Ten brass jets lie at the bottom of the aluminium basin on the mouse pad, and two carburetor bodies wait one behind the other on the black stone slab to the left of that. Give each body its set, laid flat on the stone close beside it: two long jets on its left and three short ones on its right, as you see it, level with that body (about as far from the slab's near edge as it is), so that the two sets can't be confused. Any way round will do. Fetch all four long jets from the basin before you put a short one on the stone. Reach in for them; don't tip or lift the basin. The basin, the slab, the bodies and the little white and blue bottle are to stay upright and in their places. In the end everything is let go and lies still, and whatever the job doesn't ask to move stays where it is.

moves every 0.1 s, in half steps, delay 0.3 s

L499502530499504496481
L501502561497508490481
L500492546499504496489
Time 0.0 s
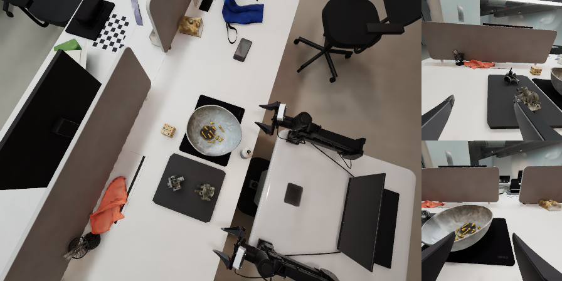C578 R557699328404497527527502596088 L509699186406500534534494594088

L497482541499502498480
L495488556498506492480
L498490570497512490489
L498488570497512490480
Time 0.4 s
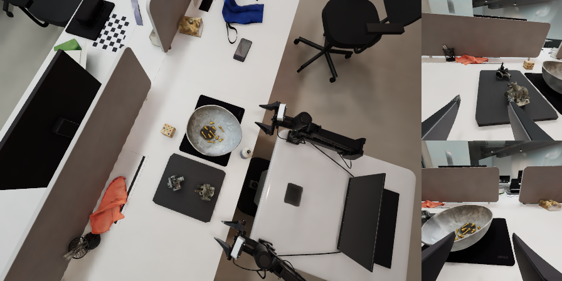C578 R557699328404497527527502596088 L509701196408508539539495592066

L498490572496514487481
L499492570496514487489
L499494570493514485500
L501498573489516485500
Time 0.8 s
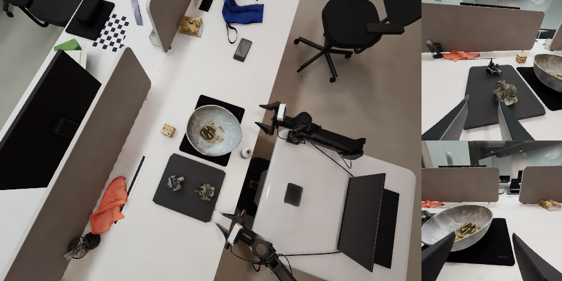C578 R557699328404497527527502596088 L509702209413518546546497589038

L501500563491514486500
L503502562489516485500
L504502570486518482500
L503500560489516485500
